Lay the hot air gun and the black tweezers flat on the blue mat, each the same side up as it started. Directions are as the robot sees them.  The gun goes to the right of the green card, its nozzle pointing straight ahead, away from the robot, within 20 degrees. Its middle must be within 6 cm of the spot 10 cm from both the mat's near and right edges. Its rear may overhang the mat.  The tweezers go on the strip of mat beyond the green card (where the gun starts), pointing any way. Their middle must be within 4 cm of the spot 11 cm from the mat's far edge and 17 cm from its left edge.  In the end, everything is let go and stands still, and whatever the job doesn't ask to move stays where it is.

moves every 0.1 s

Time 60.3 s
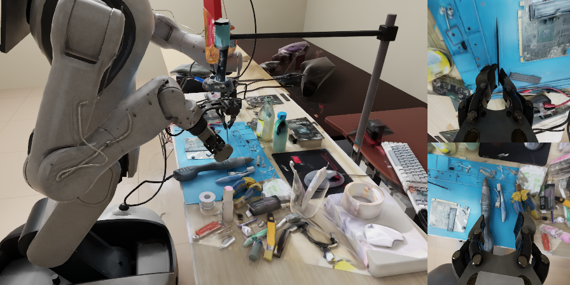C531 R506628452561577519531499405066e419592378 L509649521499592461400501503004e444568585

L503501490500504500500e515490497
L502503493501503500500e514489498
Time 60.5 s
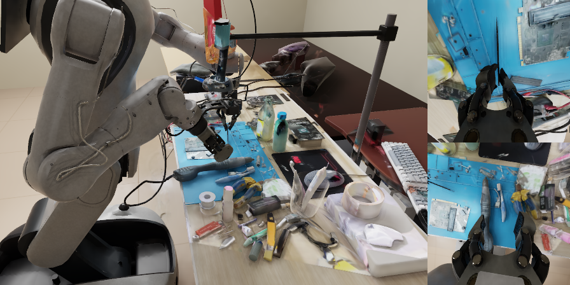C531 R506628452561577519531499405066e419592378 L510649519499592461400501505004e447566584

L502504495
L501504495
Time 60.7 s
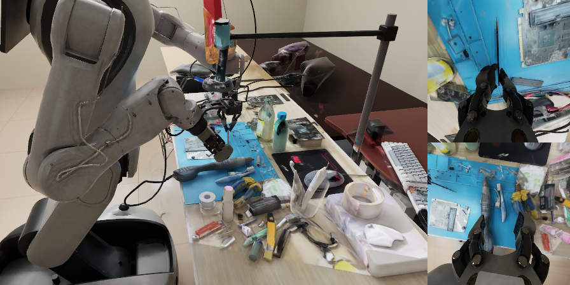C531 R506628452561577519531499405066e419592378 L510649517498592461400501506004e448565584

L501504495500501500500
L501504495e511488500
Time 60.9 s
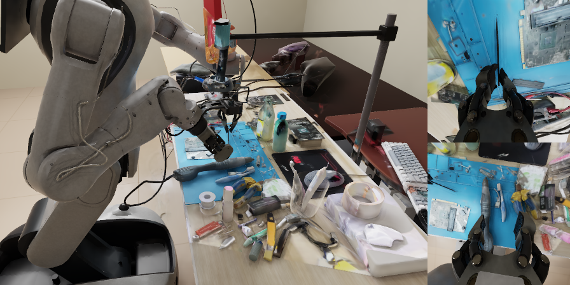C531 R506628452561577519531499405066e419592378 L510650516498592461400501506004e449565583

L500503496500502500500e513484500
L500503500
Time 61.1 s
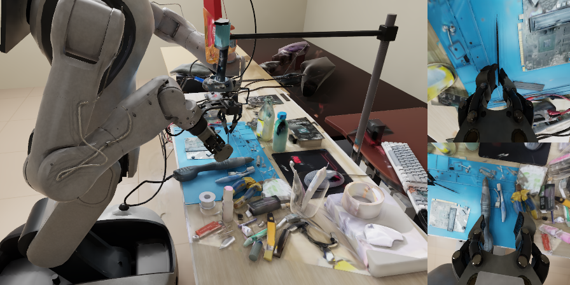C531 R506628452561577519531499405066e419592378 L510650515498592461400501508004e451562583

L501503499
L500502498
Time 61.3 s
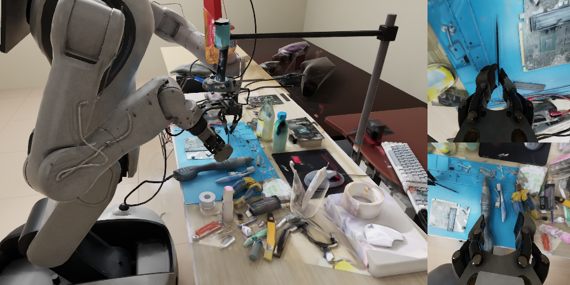C531 R506628452561577519531499405066e419592378 L510651515498592461400501508004e452562583

Le505493500
Le505493500
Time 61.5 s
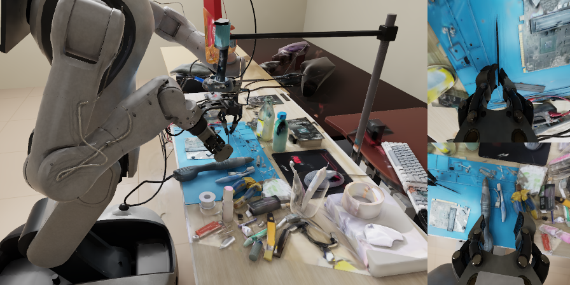C531 R506628452561577519531499405066e419592378 L510651515498592461400501508004e453561583

L500501502
hold
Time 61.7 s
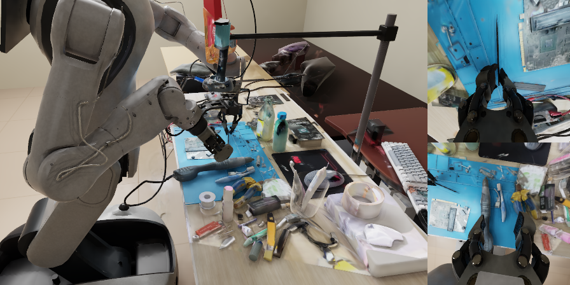C531 R506628452561577519531499405066e419592378 L510651515498592461400501508004e453561583

hold
hold
hold
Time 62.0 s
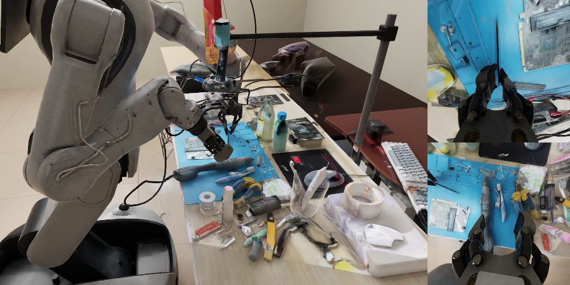C531 R506628452561577519531499405066e419592378 L510651515498592461400501508004e453560583

L500502500
L500504500
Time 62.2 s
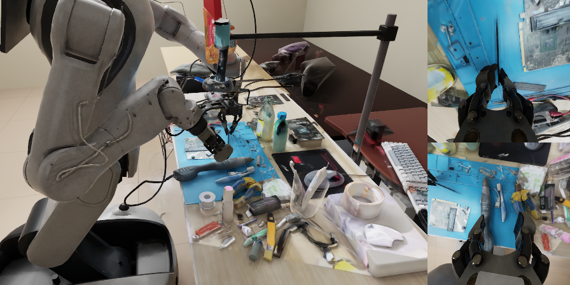C531 R506628452561577519531499405066e419592378 L511651515498592461400501508004e453560583

L500504500
L499505499e508491499
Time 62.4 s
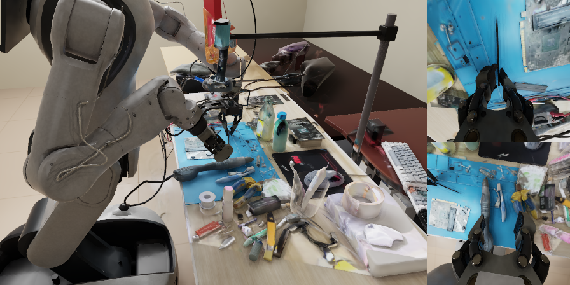C531 R506628452561577519531499405066e419592378 L511652515498592461400501508004e454560583

L499506499e510488498
L500505502
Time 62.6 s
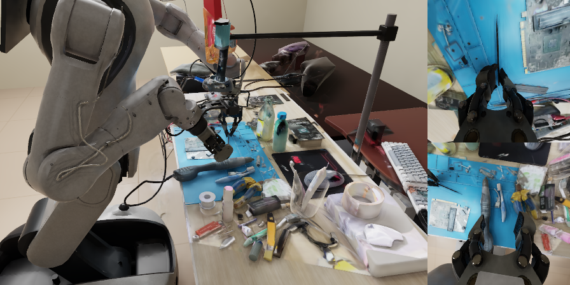C531 R506628452561577519531499405066e419592378 L510653515498592461400501508004e455558583

L500502501
hold
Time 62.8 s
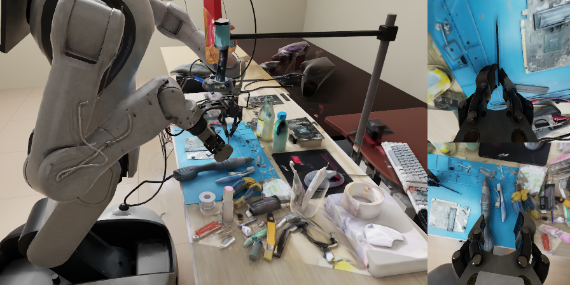C531 R506628452561577519531499405066e419592378 L510654515498592461400501508004e456558582

hold
hold
L500500500500500501518
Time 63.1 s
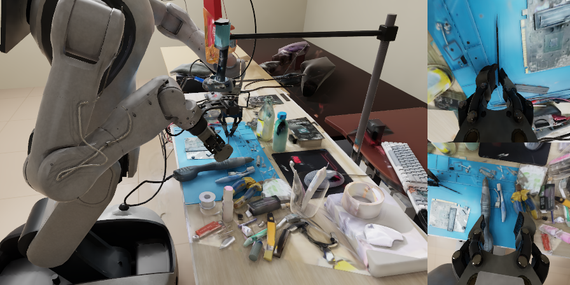C531 R506628452561577519531499405066e419592378 L510654515497592461400501508005e456558582

L500500500500500501518
L500500500500500500514
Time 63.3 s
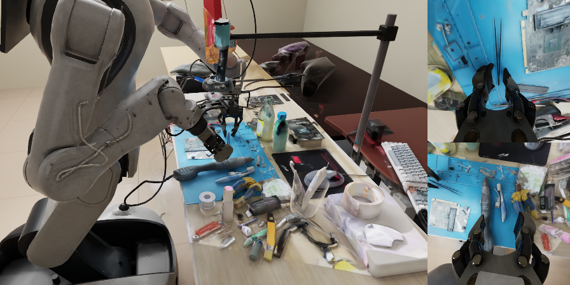C531 R506628452561577519531499405066e419592378 L511654515497592461400500508019e456558582

hold
hold
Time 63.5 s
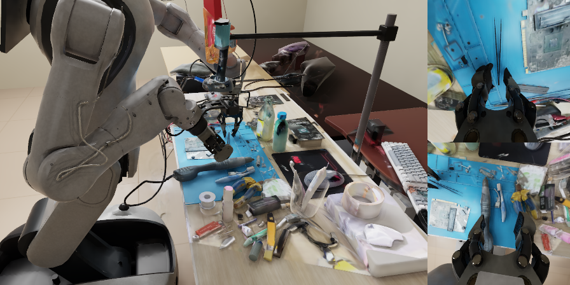C531 R506628452561577519531499405066e419592378 L511654515497592461400501508021e456558582

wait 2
L500491503499500500500
L500482506498499500500
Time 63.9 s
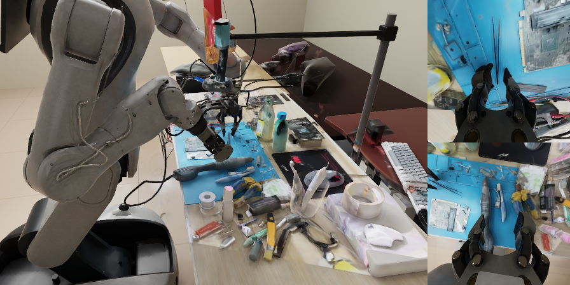C531 R506628452561577519531499405066e419592378 L510652516497592460400500508021e455557584

L501479511493497500500
L500480514487496500500
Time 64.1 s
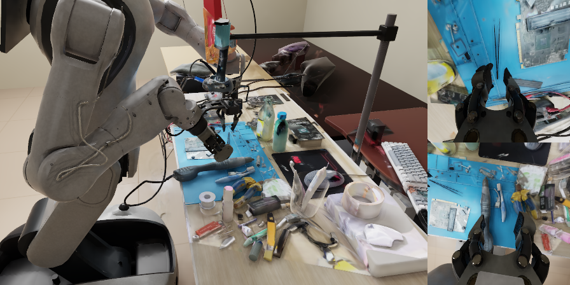C531 R506628452561577519531499405066e419592378 L510647517497589454400500506021e453555587

L498484518486495500500e484486519
L497486517486494500500e486486516
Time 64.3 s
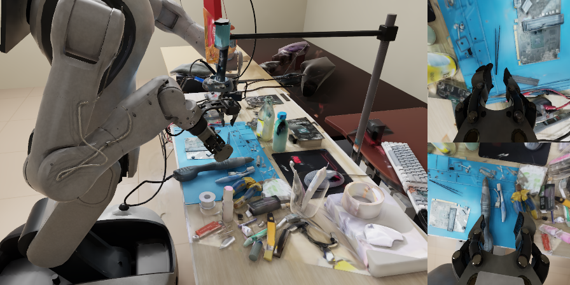C531 R506628452561577519531499405066e419592378 L509644520499583444400500502021e449553591

L498487518488495500500
L498488518489496500500
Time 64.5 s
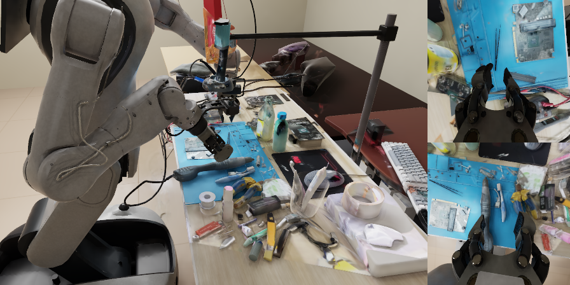C531 R506628452561577519531499405066e419592378 L509641523501578437400500499021e446551593

L499494511494497500500
L501498504
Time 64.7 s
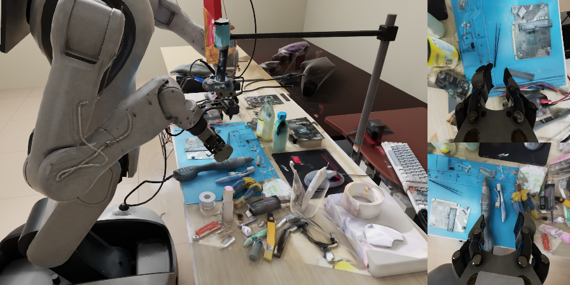C531 R506628452561577519531499405066e419592378 L508640525502576435400500498021e445551594

L501499499
L501499499
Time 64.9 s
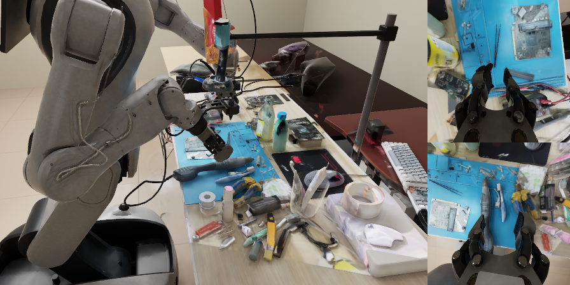C531 R506628452561577519531499405066e419592378 L508640525502576435400500497021e444551594

L502499499
L502499499
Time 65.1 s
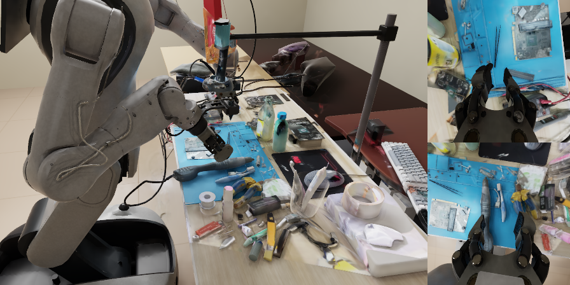C531 R506628452561577519531499405066e419592378 L508640525502576435400500497021e444551594

L501499500
hold
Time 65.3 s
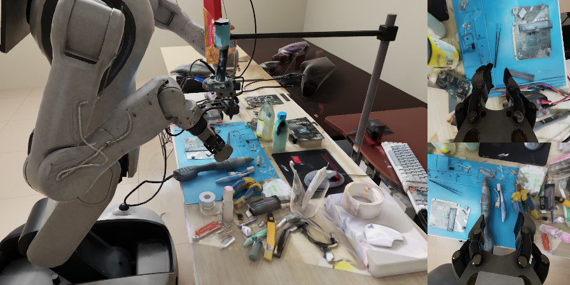C531 R506628452561577519531499405066e419592378 L509640525502576435400500497021e444551594

hold
hold
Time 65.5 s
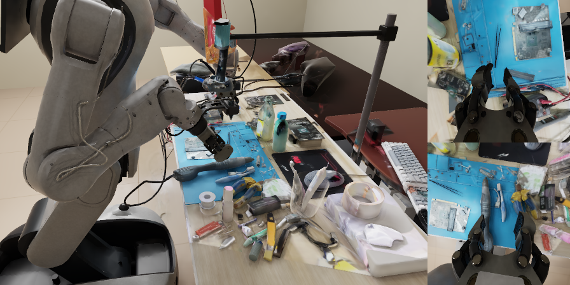C531 R506628452561577519531499405066e419592378 L509640525502576435400500497021e444551594

hold
hold
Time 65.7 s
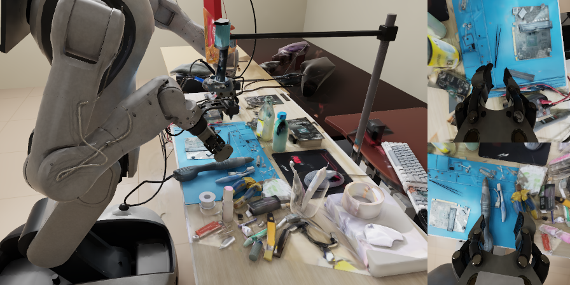C531 R506628452561577519531499405066e419592378 L509640525502576435400500497021e444551594

hold
hold
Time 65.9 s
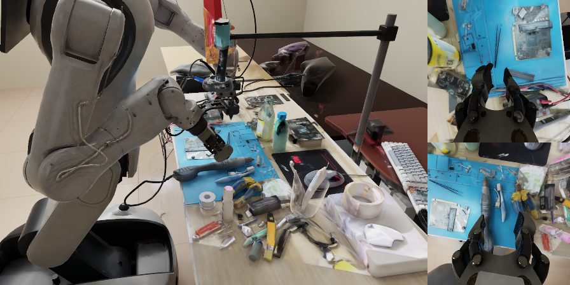C531 R506628452561577519531499405066e419592378 L509640525502576435400500497021e444551594

done
